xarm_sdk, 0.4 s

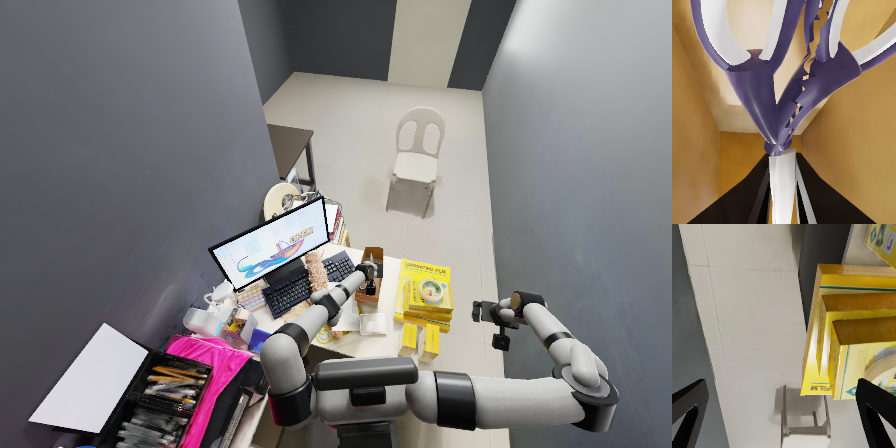R 214 -483 271, 20 -6 -98, 28 96 0, 89. L 555 -143 70, 55 -8 -83, 16 99 1, 14. Camera -98 47 1231, 63 -3 -77, -8 -100 -2
right.set_servo_cartesian([214.1, -483.5, 271.3, 179.9, 11.7, 163.7])
right.set_gripper_position(841)
left.set_servo_cartesian([555.1, -142.8, 69.9, 179.5, 33.8, 170.4])
left.set_gripper_position(129)

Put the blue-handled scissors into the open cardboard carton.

right.set_servo_cartesian([214.4, -483.4, 271.4, 179.9, 11.8, 163.6])
right.set_gripper_position(850)
left.set_servo_cartesian([554.2, -145.8, 68.4, 179.7, 33.9, 170.7])
left.set_gripper_position(234)
